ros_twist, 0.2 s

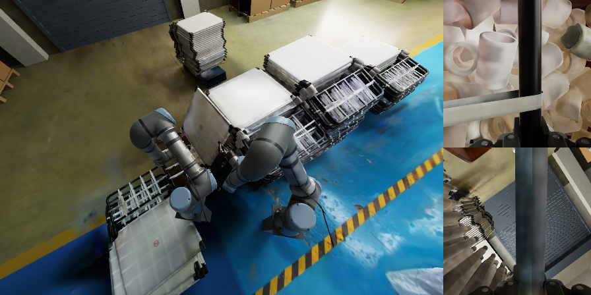R 468 170 646, 76 65 1, -54 62 57, 20. L 510 515 353, 21 -24 -95, 62 -72 32, 21. Camera -116 -2 1587, 49 14 -86, 15 -99 -8

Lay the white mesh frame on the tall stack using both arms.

right_twist: {linear: {x: -0.006, y: 0.011, z: 0.068}, angular: {x: 0.00, y: 0.00, z: 0.00}}
right_gripper: {position: 0.000}
left_twist: {linear: {x: -0.005, y: 0.011, z: 0.068}, angular: {x: 0.00, y: 0.00, z: 0.00}}
left_gripper: {position: 0.000}
